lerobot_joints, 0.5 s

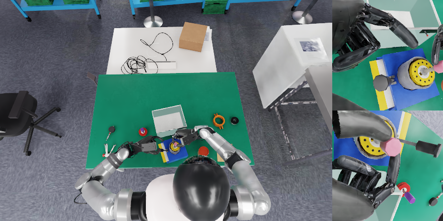R joints -41 -11 52 -66 10 46 -22, 312 2 197, -68 54 -50, 64 77 -3, 17, tips 35 138 96, 44 133 143, 30 99 79, 7 105 80, -18 110 73. L joints -24 41 -45 -111 17 -20 14, 293 102 254, -47 -78 -42, -87 31 39, 77, tips 92 -98 125, 94 -157 139, 48 -91 76, 27 -99 79, 11 -103 74. Camera 51 53 1287, 42 0 -91, -4 -100 -2
{"right_j1.pos": -41.4, "right_j2.pos": -11.0, "right_j3.pos": 51.5, "right_j4.pos": -66.2, "right_j5.pos": 10.0, "right_j6.pos": 46.1, "right_j7.pos": -22.0, "right_grip.pos": 16, "right_thumb_x.pos": 35.1, "right_thumb_y.pos": 137.5, "right_thumb_z.pos": 96.5, "right_index_x.pos": 44.2, "right_index_y.pos": 132.7, "right_index_z.pos": 143.0, "right_middle_x.pos": 29.9, "right_middle_y.pos": 99.1, "right_middle_z.pos": 79.4, "right_ring_x.pos": 6.7, "right_ring_y.pos": 105.3, "right_ring_z.pos": 80.1, "right_little_x.pos": -18.3, "right_little_y.pos": 110.3, "right_little_z.pos": 73.1, "left_j1.pos": -23.5, "left_j2.pos": 41.4, "left_j3.pos": -45.5, "left_j4.pos": -110.7, "left_j5.pos": 17.2, "left_j6.pos": -20.4, "left_j7.pos": 14.4, "left_grip.pos": 77, "left_thumb_x.pos": 91.6, "left_thumb_y.pos": -97.5, "left_thumb_z.pos": 124.8, "left_index_x.pos": 94.3, "left_index_y.pos": -157.1, "left_index_z.pos": 139.3, "left_middle_x.pos": 47.6, "left_middle_y.pos": -91.2, "left_middle_z.pos": 75.6, "left_ring_x.pos": 27.3, "left_ring_y.pos": -98.9, "left_ring_z.pos": 79.3, "left_little_x.pos": 11.0, "left_little_y.pos": -103.4, "left_little_z.pos": 74.3}

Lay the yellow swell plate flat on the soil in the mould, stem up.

{"right_j1.pos": -41.6, "right_j2.pos": -10.3, "right_j3.pos": 52.6, "right_j4.pos": -63.5, "right_j5.pos": 11.5, "right_j6.pos": 44.6, "right_j7.pos": -24.7, "right_grip.pos": 0, "right_thumb_x.pos": 35.1, "right_thumb_y.pos": 137.4, "right_thumb_z.pos": 96.9, "right_index_x.pos": 44.1, "right_index_y.pos": 132.0, "right_index_z.pos": 142.7, "right_middle_x.pos": 29.9, "right_middle_y.pos": 99.1, "right_middle_z.pos": 79.4, "right_ring_x.pos": 6.7, "right_ring_y.pos": 105.3, "right_ring_z.pos": 80.1, "right_little_x.pos": -18.3, "right_little_y.pos": 110.3, "right_little_z.pos": 73.1, "left_j1.pos": -23.5, "left_j2.pos": 41.4, "left_j3.pos": -45.5, "left_j4.pos": -110.7, "left_j5.pos": 17.2, "left_j6.pos": -20.4, "left_j7.pos": 14.4, "left_grip.pos": 82, "left_thumb_x.pos": 91.5, "left_thumb_y.pos": -97.8, "left_thumb_z.pos": 124.7, "left_index_x.pos": 94.2, "left_index_y.pos": -156.4, "left_index_z.pos": 139.3, "left_middle_x.pos": 47.6, "left_middle_y.pos": -91.2, "left_middle_z.pos": 75.6, "left_ring_x.pos": 27.3, "left_ring_y.pos": -98.9, "left_ring_z.pos": 79.3, "left_little_x.pos": 11.0, "left_little_y.pos": -103.4, "left_little_z.pos": 74.2}
